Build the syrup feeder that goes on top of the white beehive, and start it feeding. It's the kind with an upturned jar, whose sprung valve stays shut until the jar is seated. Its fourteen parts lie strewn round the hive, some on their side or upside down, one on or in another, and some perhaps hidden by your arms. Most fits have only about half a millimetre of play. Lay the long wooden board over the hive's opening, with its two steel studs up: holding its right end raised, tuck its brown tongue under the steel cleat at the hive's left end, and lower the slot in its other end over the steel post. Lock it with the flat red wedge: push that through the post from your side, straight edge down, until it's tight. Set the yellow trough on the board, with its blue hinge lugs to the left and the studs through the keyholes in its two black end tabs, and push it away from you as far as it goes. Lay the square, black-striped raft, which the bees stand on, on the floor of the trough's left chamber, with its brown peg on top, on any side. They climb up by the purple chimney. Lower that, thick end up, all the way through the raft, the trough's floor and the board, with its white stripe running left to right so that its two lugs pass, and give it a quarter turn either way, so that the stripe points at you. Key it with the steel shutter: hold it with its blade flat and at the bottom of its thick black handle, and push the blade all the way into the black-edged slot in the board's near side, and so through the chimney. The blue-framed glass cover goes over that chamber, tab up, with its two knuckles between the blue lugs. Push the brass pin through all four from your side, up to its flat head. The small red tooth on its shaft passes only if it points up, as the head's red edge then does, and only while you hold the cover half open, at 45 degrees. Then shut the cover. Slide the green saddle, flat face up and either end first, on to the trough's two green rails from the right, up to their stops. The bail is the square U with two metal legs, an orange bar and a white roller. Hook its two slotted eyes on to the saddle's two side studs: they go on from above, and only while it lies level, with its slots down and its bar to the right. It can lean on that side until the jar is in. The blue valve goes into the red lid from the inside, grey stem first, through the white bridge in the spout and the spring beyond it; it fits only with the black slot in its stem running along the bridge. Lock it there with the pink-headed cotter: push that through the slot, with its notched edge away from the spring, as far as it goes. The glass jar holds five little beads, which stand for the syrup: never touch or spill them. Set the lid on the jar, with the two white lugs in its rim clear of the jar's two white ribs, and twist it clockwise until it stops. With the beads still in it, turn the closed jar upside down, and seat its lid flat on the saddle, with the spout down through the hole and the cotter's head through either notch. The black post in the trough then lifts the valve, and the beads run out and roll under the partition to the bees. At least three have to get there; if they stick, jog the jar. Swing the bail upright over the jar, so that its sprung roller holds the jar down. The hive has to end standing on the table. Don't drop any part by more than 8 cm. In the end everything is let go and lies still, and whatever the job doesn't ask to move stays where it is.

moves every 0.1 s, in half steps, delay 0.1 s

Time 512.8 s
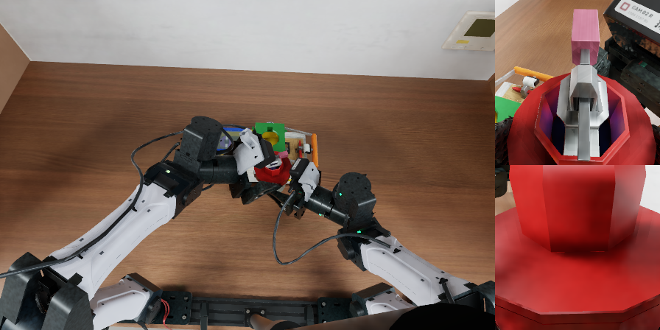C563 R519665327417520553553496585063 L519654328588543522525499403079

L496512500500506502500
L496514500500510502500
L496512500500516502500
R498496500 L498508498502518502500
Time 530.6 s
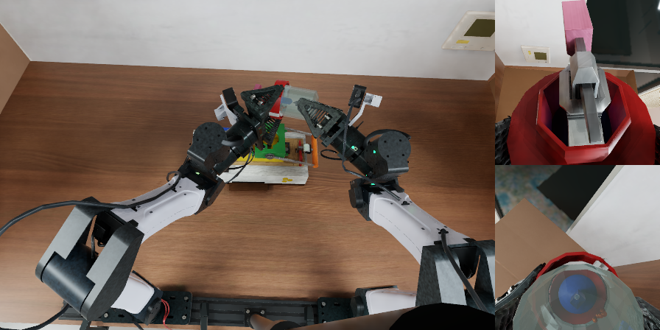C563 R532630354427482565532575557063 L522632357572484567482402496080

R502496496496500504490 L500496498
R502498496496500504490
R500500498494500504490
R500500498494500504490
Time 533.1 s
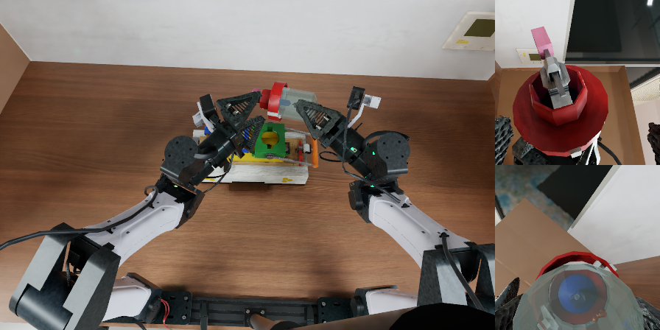C563 R532631353426483566531578555063 L510630351572479566482402489087

R496488504502494474490 L437584493510518529495
R494456498516490471490 L443592490511522535489
R492440495524486468490 L447606490509526539489
R489442491524484470490 L457600485509526535494
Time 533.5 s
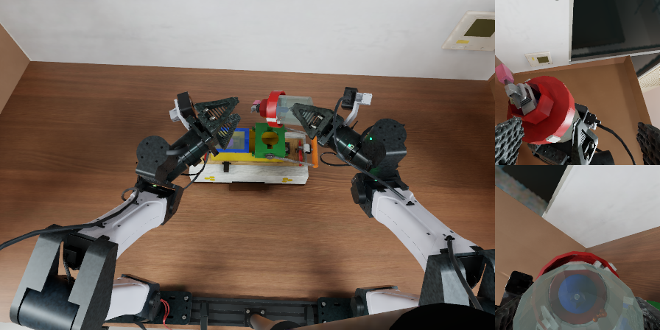C563 R532638356425502567542579545063 L498634352576480562492403478072

R487450491522484468490 L457600483511528535488
R483454491519482464490 L455600481513530537489
R485450491522484470490 L461592483508526531495
R481444493524480470490 L461586481512526531489
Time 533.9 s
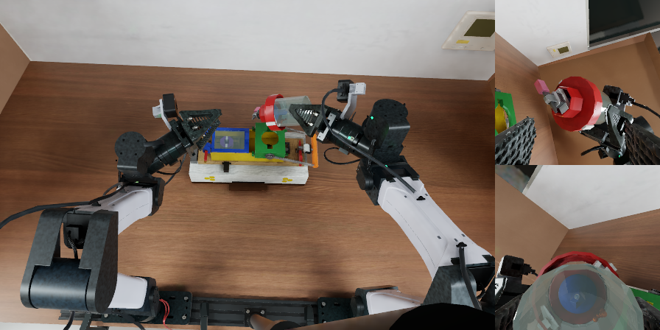C563 R531639356424516563552573544063 L489643354583487555505404471058

R482450495520480466490 L455582481518528533489
R484452497520482472490 L461568487516524527494
R480458501520482470490 L461564489522526530488
R476474506512480467490 L455566489526528532489
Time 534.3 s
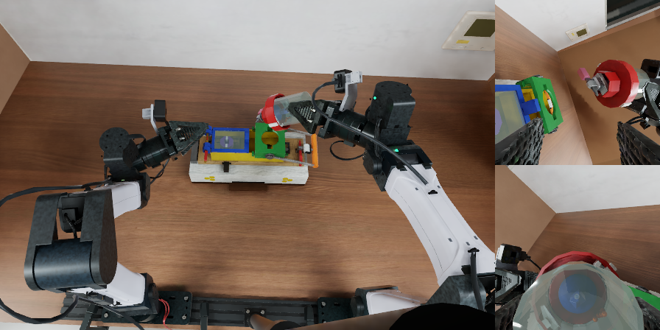C563 R531636356425530559562561549063 L480655353589498546516408465045

R476478506512482473490 L463550491530522526495
R479474510514482471490 L461544489546526529489
R478476508510482467490 L457554491546530533489
R477476512509480461490 L444556498569532539494
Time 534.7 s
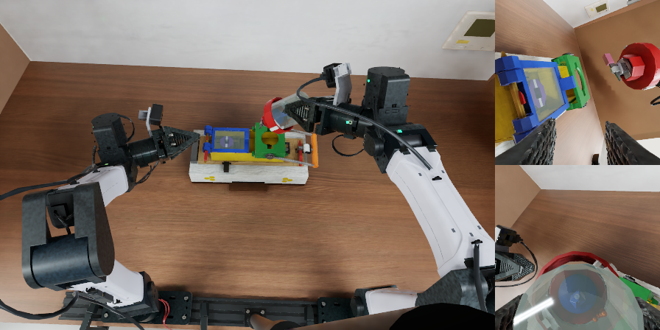C563 R530638356429545553570551551063 L474664353593511536523408469029

R477478514511480459490 L438562502581536544500
R477480516511480459490 L432574503584538548489
R477482516511482459490 L428582503586542552489
R479484518509482459490 L426592503588546556487
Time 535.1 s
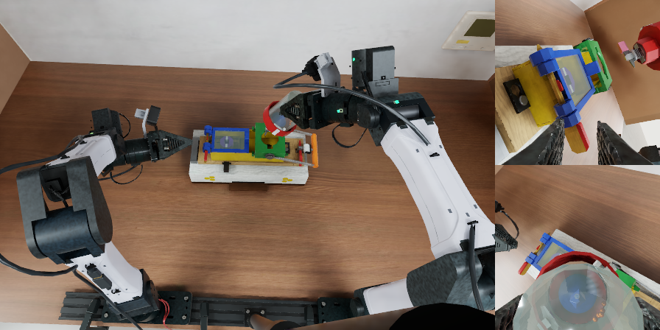C563 R528638357436561547576537554063 L470670353594517529529413459021

R481488517507484457490 L428600503588548558492
R481488519505484458490 L434606503584550558491
R481490519505484458490 L446608502578548556495
R481492519505484460490 L470604498564542550500
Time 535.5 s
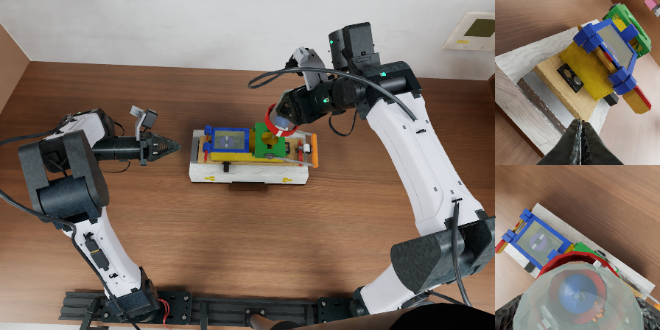C563 R527639358451577541578518560063 L461679356593531521537435434000

R483494517503486464490 L489588493543534539500
R485494515504490474490 L497568492524522524500
R487492513505494486490 L511558487509514511500
R490490507504496496490 L523552484498508504500
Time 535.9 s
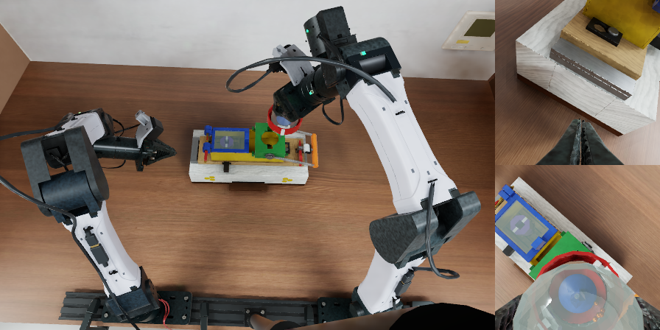C563 R526639360468587537576500566063 L456691358585549517535471411000

R488490503 L528550478492506499500
R486492501 L526544470486502495500
R484494501500498506490 L522540470483500491500
R484496499500498506490 L522538472481498491500
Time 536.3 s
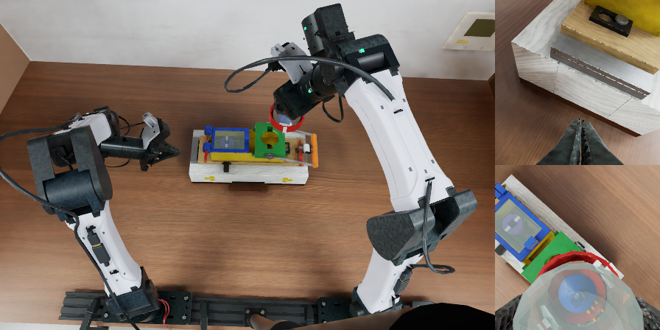C563 R526638361470587538575497566063 L458694359584552517532479408000

R486496499 L526538474481498491500
R490496499 L528540472481498491500
R494496500 L528540470481498489500
R496498502 L524534468481498489500
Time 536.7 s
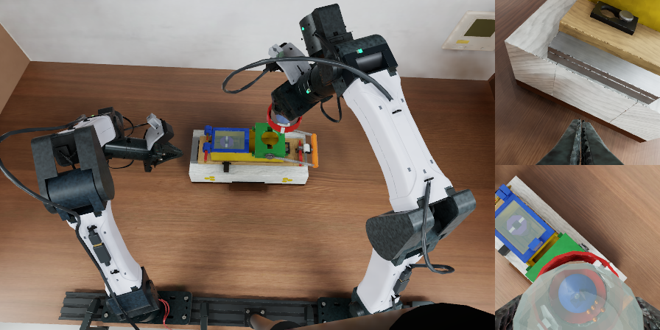C563 R525638360469587538574497567063 L460696360583552518532479408000

R498498500 L518530471481498489500
L516526471481498489500
L514526473483498489500
L514526473483498491500
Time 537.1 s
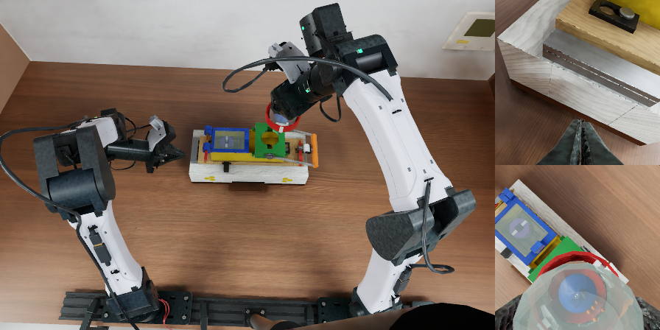C563 R524638361468587538574498567063 L461697359584552517532478408000

L514526473483500491500
L513520479487500491500
L509512485491500493500
L505504492496500494500
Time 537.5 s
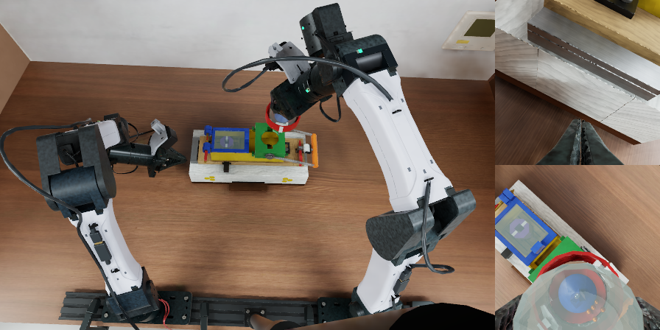C563 R524638361468587538575499567063 L462700357585551514532473409000

hold
hold
hold
hold
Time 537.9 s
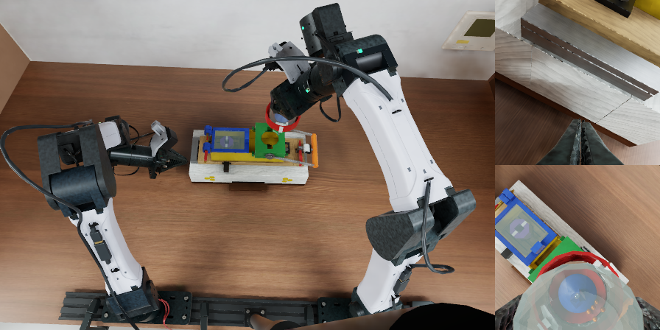C563 R524638361468587538575499567063 L463700356586550514532471410000

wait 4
L506500502
L514502501
L518502499
L518498497
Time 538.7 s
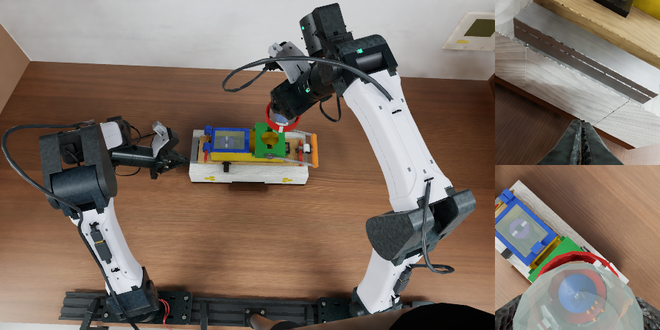C563 R524638361468587538575499567063 L464701356586550513531470410000

L512494499
L510490501
L510486503
L510484503
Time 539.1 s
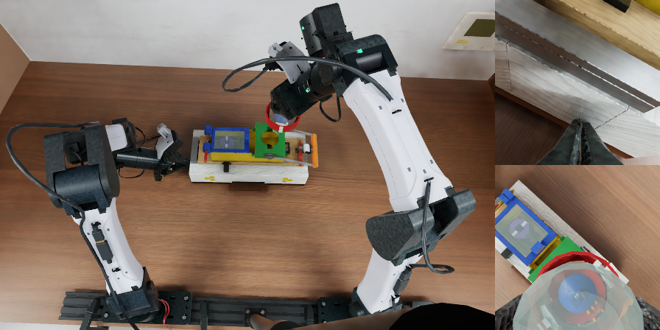C563 R524638361468587538575499567063 L466703355586550512531468410000

L514482503
L516480503
L520478501
L522478500506502500500
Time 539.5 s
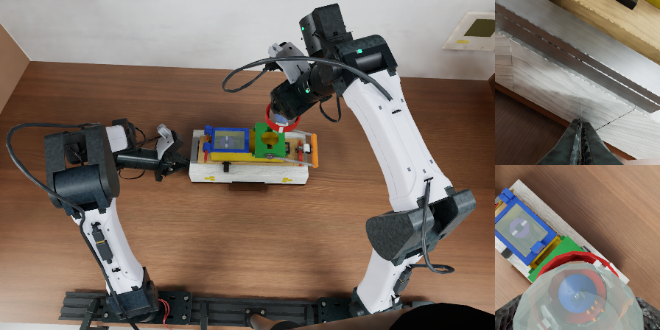C563 R524638361468587538575499567063 L466703355586550513533468411000

L524478500506502500500
L528476500506504500500
L532476500506504500500
L534476500506506500500
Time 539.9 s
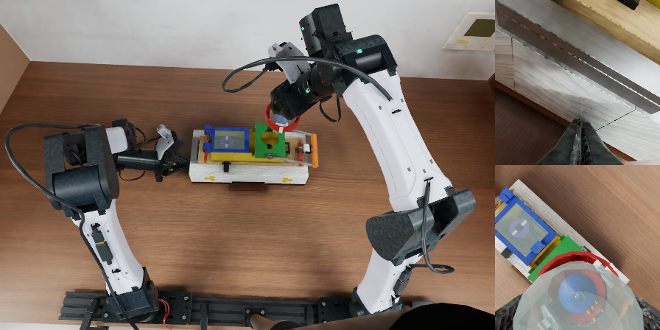C563 R524638361468587538575499567063 L466703355585550515534468412000

L536476499506506500500
L540476499506506498500
L540476497506508498500
L540474497506508496500
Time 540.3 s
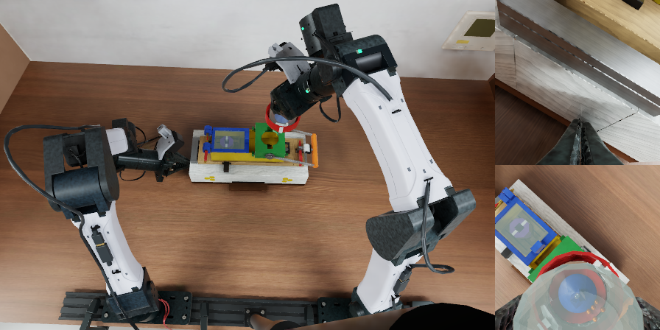C563 R524638361468587538575499567063 L466703355584552516536469412000

L540474497506510496500
L540474497506510496500
L540474497508510495500
L540474497508510495500
L540474497506510496500
L540474497506510496500
L540474497508510495500
L540474497508510495500
L540474497506510496500
L540474497506510496500
L540474497508510495500
L500500500500500500500
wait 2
L504498502
L508498501
L514498501
L526496498500504496500
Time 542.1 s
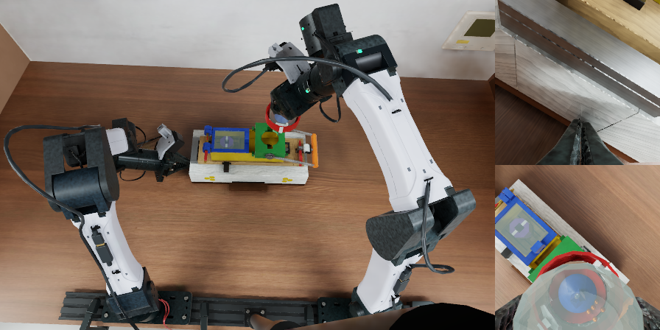C563 R524638361468587538575499567063 L466703355584552516536468412000

L540494495500506494500
L552492492501508492500
L565488487499510488500
L577484482499514486500
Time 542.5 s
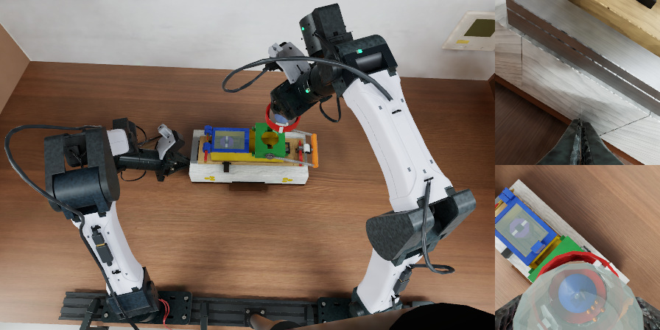C563 R524638361468587538575499567063 L466704356583552518538469413000

L589480480499518484500
L587478478499518484500
L584478476499518484500
L563480477499516486500
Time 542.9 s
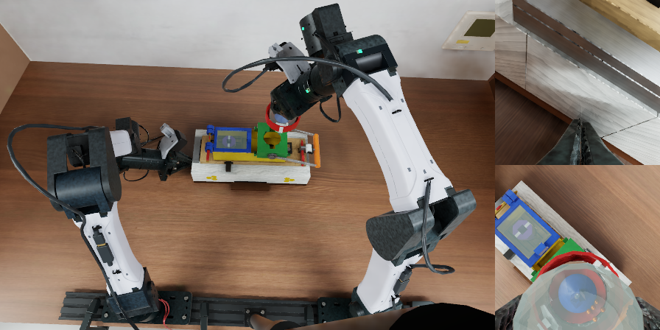C563 R524638360468587538575499567063 L468705357583552518539469413000

L541480479499512490500
L527482482501510492500
L517482485502510494500
L511482487502508496500
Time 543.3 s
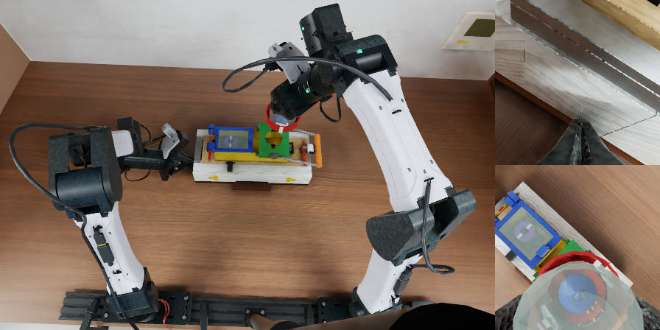C563 R524638360468587538575499567063 L469705356584552517538468413000

L512482495506506496500
L506482502506504496500
L500482502506504498500
L494484504506502498500
